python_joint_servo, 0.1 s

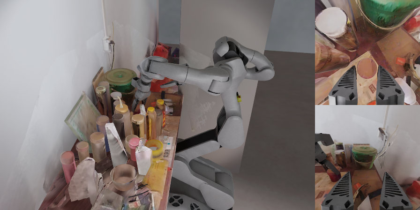R joints -144 1 9 -165 8 -23 -7, 350 -317 179, 92 -17 -36, -16 -98 7, 119. L joints -35 7 120 -89 -151 31 41, 497 -117 83, 25 -18 -95, -58 -82 0, 82. Camera 124 1501 1234, 12 -82 -56, -99 -15 0
right.servo_j([-2.519, 0.010, 0.156, -2.884, 0.132, -0.398, -0.129])
right.gripper.move(0.119)
left.servo_j([-0.609, 0.119, 2.092, -1.558, -2.635, 0.548, 0.714])
left.gripper.move(0.082)

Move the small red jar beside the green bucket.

left.servo_j([-0.609, 0.115, 2.092, -1.550, -2.635, 0.550, 0.712])
left.gripper.move(0.073)
